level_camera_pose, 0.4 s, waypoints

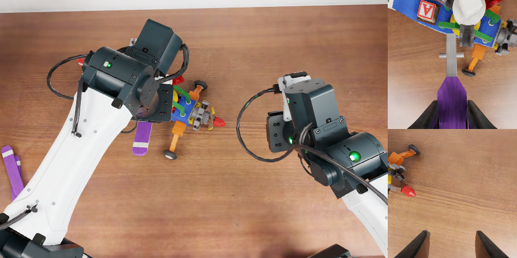R 166 658 273, -12 79 60, 98 1 18, 39. L -95 644 290, -4 96 28, 100 6 -7, 25. Camera 904, -1 93 36, 100 1 0
R542665318488579560598501518039 L476661323496596528600506493025

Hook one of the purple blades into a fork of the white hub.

R542665318488579560598501518040 L480662323501596529599502488000
